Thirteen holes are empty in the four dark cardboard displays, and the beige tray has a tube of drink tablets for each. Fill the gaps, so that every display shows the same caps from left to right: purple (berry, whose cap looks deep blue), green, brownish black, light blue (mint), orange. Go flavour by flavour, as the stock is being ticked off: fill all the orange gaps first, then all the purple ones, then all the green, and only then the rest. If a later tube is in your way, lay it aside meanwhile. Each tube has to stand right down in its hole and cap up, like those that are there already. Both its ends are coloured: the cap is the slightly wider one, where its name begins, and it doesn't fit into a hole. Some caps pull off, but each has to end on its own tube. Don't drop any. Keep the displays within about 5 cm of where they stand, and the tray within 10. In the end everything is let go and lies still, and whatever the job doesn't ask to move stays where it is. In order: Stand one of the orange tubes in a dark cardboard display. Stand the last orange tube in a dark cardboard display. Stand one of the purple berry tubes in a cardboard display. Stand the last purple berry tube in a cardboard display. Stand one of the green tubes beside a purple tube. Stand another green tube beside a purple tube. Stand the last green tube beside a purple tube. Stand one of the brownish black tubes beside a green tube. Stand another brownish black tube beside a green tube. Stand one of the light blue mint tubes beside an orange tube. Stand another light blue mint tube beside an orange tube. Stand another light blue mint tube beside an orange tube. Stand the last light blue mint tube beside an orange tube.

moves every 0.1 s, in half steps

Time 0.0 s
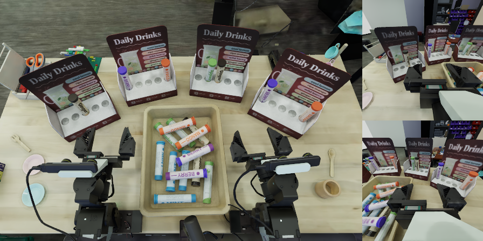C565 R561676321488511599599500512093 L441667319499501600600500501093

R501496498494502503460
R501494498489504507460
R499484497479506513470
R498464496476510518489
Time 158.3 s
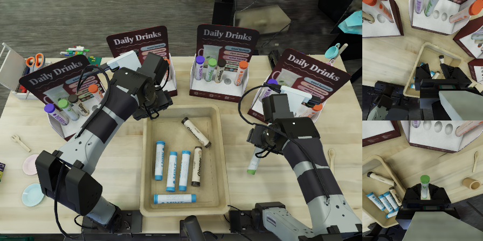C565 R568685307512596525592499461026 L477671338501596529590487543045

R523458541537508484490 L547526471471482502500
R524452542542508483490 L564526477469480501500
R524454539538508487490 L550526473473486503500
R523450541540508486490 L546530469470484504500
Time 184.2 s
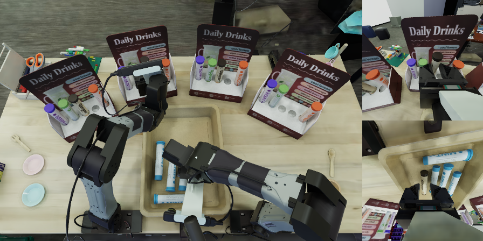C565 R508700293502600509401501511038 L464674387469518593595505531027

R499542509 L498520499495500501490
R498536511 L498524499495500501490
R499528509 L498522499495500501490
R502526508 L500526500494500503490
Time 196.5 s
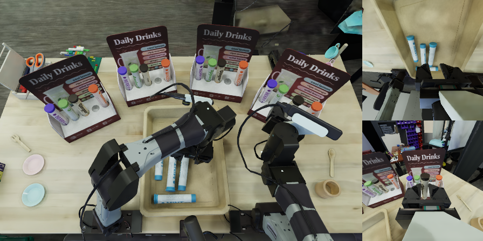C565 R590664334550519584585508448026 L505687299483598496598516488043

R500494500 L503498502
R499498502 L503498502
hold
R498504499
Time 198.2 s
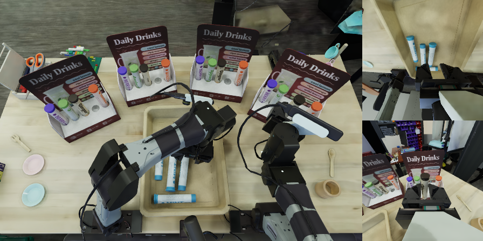C565 R591663334551518584585508447026 L505687299483599496598516488043

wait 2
R505504507
R511506513504500498490
R517512526509500496490
R525512537516500496490
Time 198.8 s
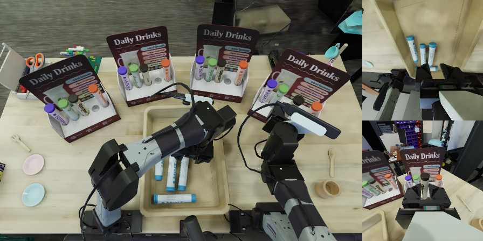C565 R593668336552520583584506446026 L505687299483599496598516488043

R526508547522498494490
R526494552527496493490
R515472541529496494490
R513460538532494493490
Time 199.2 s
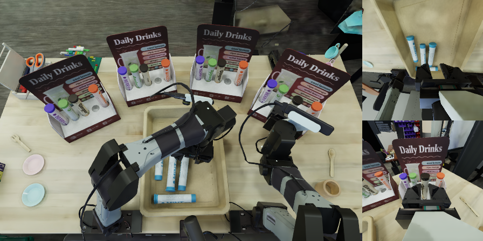C565 R597675342553517583584505446026 L505687299483599496598516488043

R511456534534496494490
R514472531526496494490
R509478521521496496490
R508472518521496496490
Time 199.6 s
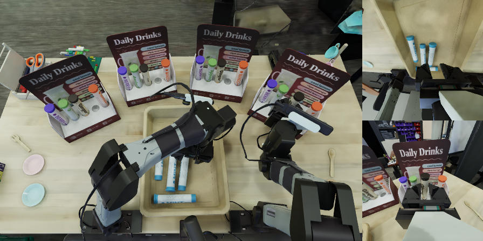C565 R599675346552511585584507447026 L505687299483599496598516488043

R506470517521496496490
R507478516516498496490
R507482516516498496490
R508480518516498496490
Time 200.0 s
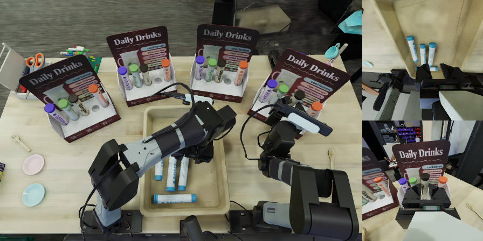C565 R600676348552507585584508447026 L505687299484599496598516488043

R511482518516498496490
R506480513514498496490
R503480511511498497490
R499482509508498498490
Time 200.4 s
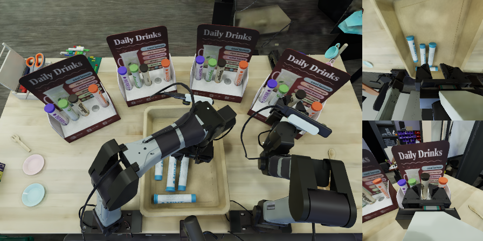C565 R601676349553504585584509447026 L505687299484599496598516488043

R500482507508498498490
R500482507507498500490
R500482507507498500490
R500482507505498499490
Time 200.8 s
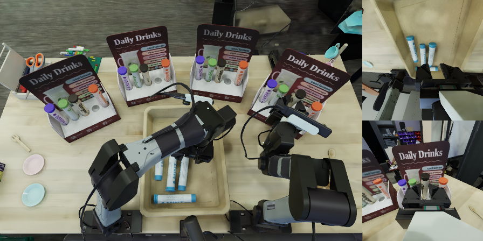C565 R601675349552503585585509448026 L505687299484599496598516488043

R500484507505498499490
R501488505
R501492503
hold
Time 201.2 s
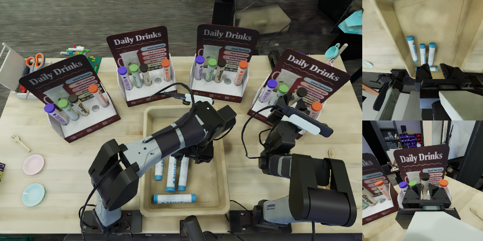C565 R601673350552500586585510449026 L505687299484599496598516488043

hold
hold
R500504500 L498512503498500499496
R500506500 L499526506496500500500
R500510500497500501490 L494554506490498501500
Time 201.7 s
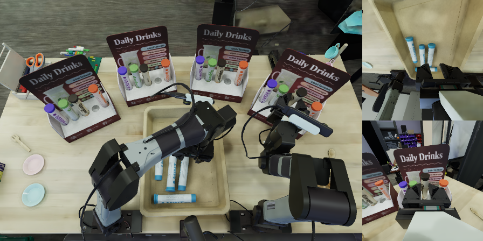C565 R601674350552501586585510449026 L506688300484599497598515488040

R499512502 L487580506485496505500
R500510500 L485570503486496504500
R500512500497500501490 L488566500486496501500
R500510500497500501490 L492556498488498497500
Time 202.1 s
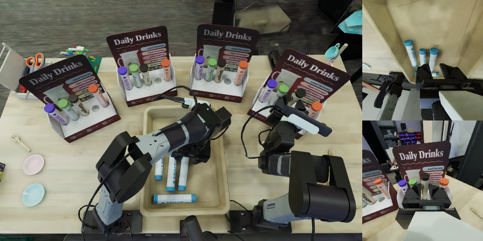C565 R601675350552502586585509448026 L504698301482598491598517489040

R500506500 L492546498489498498500
R500512500496500500490 L490546494488498500500
R500516500495500501490 L490540494489498498500
R500514500 L489530491491498499500
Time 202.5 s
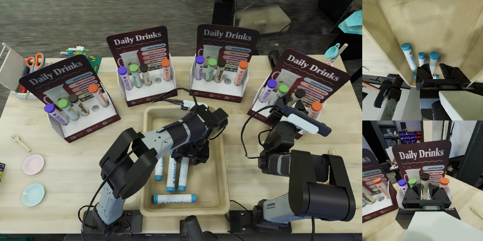C565 R601676350552503586585509448026 L503704302482598488598517489040

R501520503495500501490 L489528491491498499500
R501526505492500502490 L489524491491498499500
R501526505492500502490 L488522489491498499500
R501522503495500501490 L488516489492498502500
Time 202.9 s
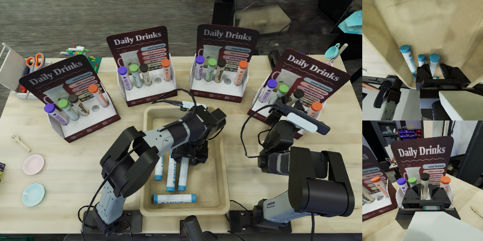C565 R601678351551505586585508448026 L503706302483598487598516489040

R501524503493500500490 L488512489492498502500
R501526503492502502490 L491510488493498500500
R501520503495502501490 L491508488493498500500
R501516503 L490506490493498500500
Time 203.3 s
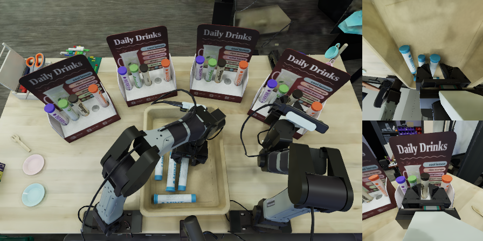C565 R602681352551507586585507448026 L503707302483597486598516489040

R500518500 L490506490
R498512499 L492504493
L494502494
hold
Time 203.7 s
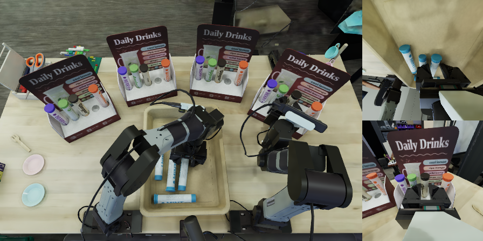C565 R602683352551509585585506448026 L502707301483597484598515490040

hold
hold
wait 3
R502502497
R502502497497500501514 L498500499502500501470
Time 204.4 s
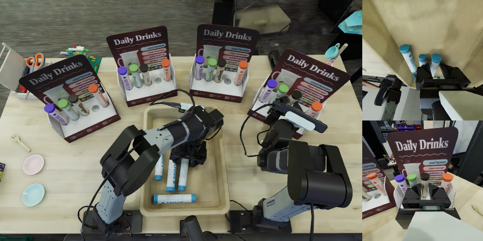C565 R602683352552508585585507448027 L502708301483597483598515489033

R502502497497500501513 L498500499502500501470
R501502498497500501510 L500498500502500501485
L500498500502500501485
L500498500502500501485
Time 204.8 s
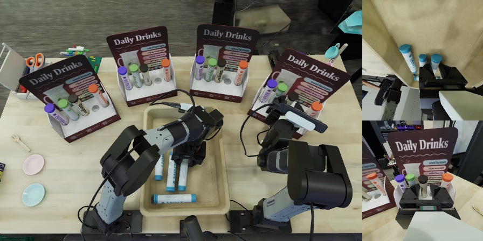C565 R602682352552508585585507448038 L502708301483597483598515489026

hold
R494508487495500501500 L506470506504500498490
R491514476493502505500 L510440510506500494490
R492518474493502505500 L510438510506500494490
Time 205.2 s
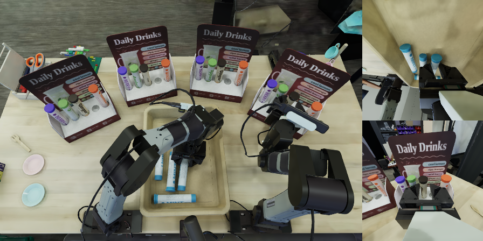C565 R602680351552507585585507447038 L502706301483597483598516489026

R489524471490502506500 L514420520510500490490
R486530469487500506500 L511408520511500488490
R483530465484500507500 L511414534520500481490
R482528464483500509500 L512424546527500477490
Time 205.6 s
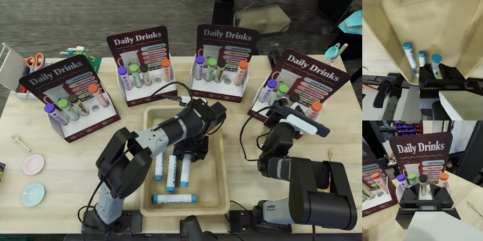C565 R600680347552510585585508447038 L504698304487598488599512490026

R483520474482500511500 L514434559535500472490
R486518480481500510500 L523440571540500467490
R487526479475500511512 L525440584547502467490
R485532478471500514512 L526434596553502468490
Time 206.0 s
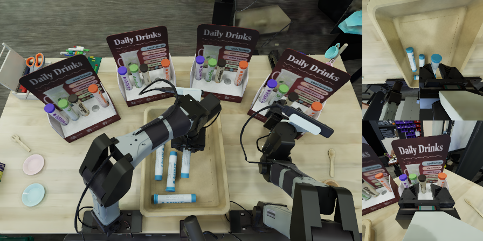C565 R598677344551516585585509448046 L504691311498600502600502492026

R480534475468498516506 L522430603560502472490
R478538471465496517500 L518428605563502474490
R477540464460494516500 L512426606568502479490
R473544459458492517500 L510424607568500482490
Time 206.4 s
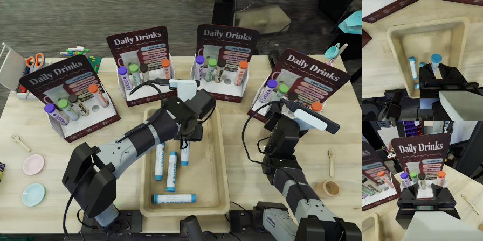C565 R595676340549527583585508447049 L503686321505597525600497491026

R469538454455488518500 L507420608571498485490
R469532450453484517500 L504414609573496486490
R467524446452476516500 L498408603574494487490
R467520442449470512500 L495400601576492488490
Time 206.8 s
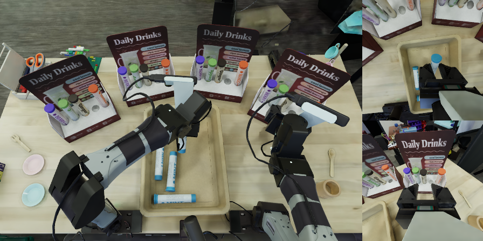C565 R592673334540542581588507453049 L501682330505588548600499490026

R469516438448464509500 L491392596578490489490
R465514436449456508500 L489386591579488490490
R462514439452452507500 L484382583579486490490
R458514441457452507500 L482378575579486490490
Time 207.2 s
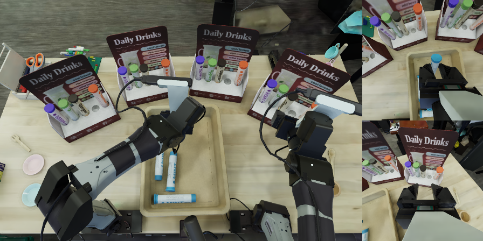C565 R591668327528556578594502465049 L495677337501572569600505494026

R454516448462454506500 L476372569579484490490
R456516452468458507500 L472366565579482490490
R460516461474466506500 L464362562580480489490
R467514469480474507500 L458358561580478489490
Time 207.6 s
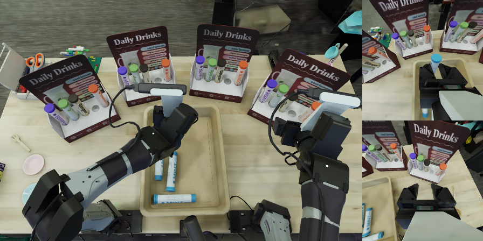C565 R588666321515566574598500480049 L489671343494552585600510501026

R473514480485480505500 L456366569573478486490
R482516487488486505500 L451372580566476482490
R486514492491490504500 L454390591550478481490
R489510496494492503500 L466410587536484482490
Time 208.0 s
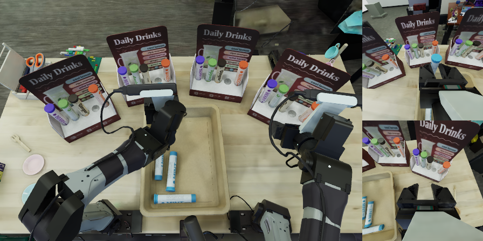C565 R587667319511569572599500485049 L480665352486535593599509512026

R492508498495494504500 L480432579525490484490
R494506499495496504500 L500430560523496483490
R496504500 L515426555526502483490
R496504500 L520428553529504482490
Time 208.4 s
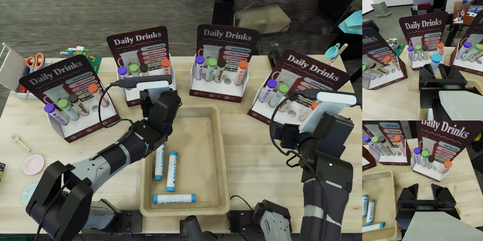C565 R586668319509570571599501486049 L476666358482535592598509516026

L521432556529504482490
L517434554528502484490
L519428550528502484490
L520422546531502483490
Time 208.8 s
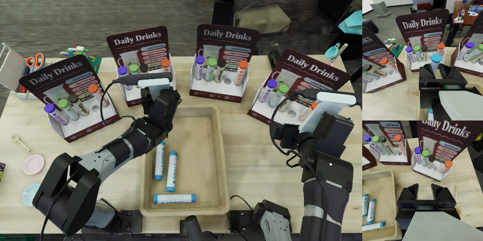C565 R586668319508570571599501487049 L476668362482535592598510516026

L520422546532502481490
L518424545532502484490
L518428545532502484490
L518426541530502485490
